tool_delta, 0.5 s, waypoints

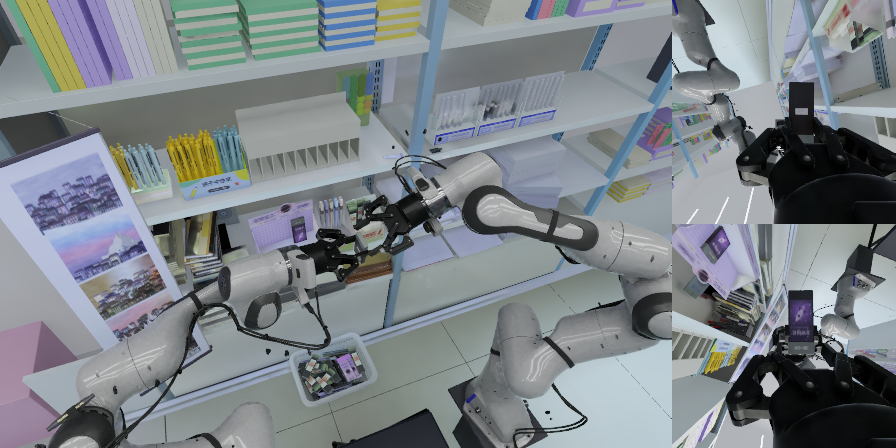R 66 717 667, -83 50 -24, 42 30 -86, 72. L 56 745 673, 84 21 50, -43 -29 85, 44. Camera 1011, 0 70 71, 100 0 0

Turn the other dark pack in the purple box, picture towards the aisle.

R500501499500500500446 L500500500499501499460
